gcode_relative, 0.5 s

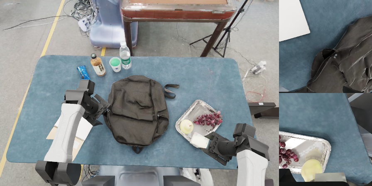R 261 -315 129, 8 17 -98, -85 52 2, 55. L 385 159 142, 5 -13 -99, 77 -63 13, 74. Camera 200 -17 885, 39 1 -92, -1 -100 -1

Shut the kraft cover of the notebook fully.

T1 G91 G1 X23.9 Y-28.3 Z-33.8 A0.0 B0.0 C-7.9 S40.3
T2 G91 G1 X10.1 Y20.6 Z-6.3 A1.2 B-2.0 C-9.4 S74.0
